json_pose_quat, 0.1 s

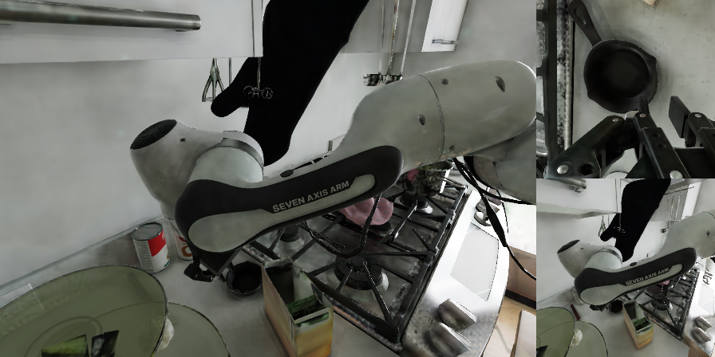R 647 341 80, 6 -28 -96, -16 94 -29, 25. Camera 274 561 503, 65 -62 -43, -69 -72 -1
{"arm": {"position": [0.647, 0.341, 0.080], "rotation": [0.019, -0.086, 0.986, -0.144], "gripper": 0.025}}

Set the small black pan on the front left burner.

{"arm": {"position": [0.641, 0.340, 0.062], "rotation": [-0.014, -0.081, 0.987, -0.141]}}
